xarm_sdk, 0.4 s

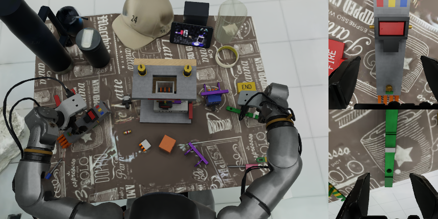R 319 -308 56, -7 -15 -99, 95 -31 -2, 47. L 289 290 87, 21 -26 -94, -79 -61 0, 69. Camera 103 1 873, 27 2 -96, 1 -100 -2
right.set_servo_cartesian([319.2, -307.8, 55.8, -178.7, 9.2, 71.9])
right.set_gripper_position(493)
left.set_servo_cartesian([289.4, 290.5, 87.3, -179.9, -19.6, -52.2])
left.set_gripper_position(718)

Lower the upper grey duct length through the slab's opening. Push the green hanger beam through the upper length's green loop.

right.set_servo_cartesian([318.7, -312.1, 35.4, -179.0, 9.2, 71.8])
right.set_gripper_position(304)
left.set_servo_cartesian([294.0, 281.8, 64.1, -180.1, -19.7, -52.4])
left.set_gripper_position(608)
